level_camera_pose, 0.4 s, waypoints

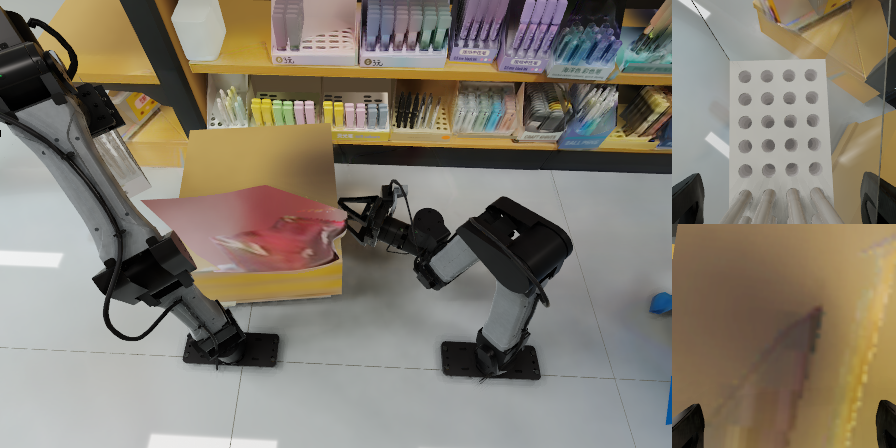R 16 700 436, -90 -5 43, 1 99 13, 84. L -417 464 449, -35 80 49, 82 0 58, 76. Camera 857, 0 87 50, 100 0 0
R504675359410495543501599513084 L396616362465580549582500558076

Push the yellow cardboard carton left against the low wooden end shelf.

R498673353405493532498599516084 L396616362465580549582500558065
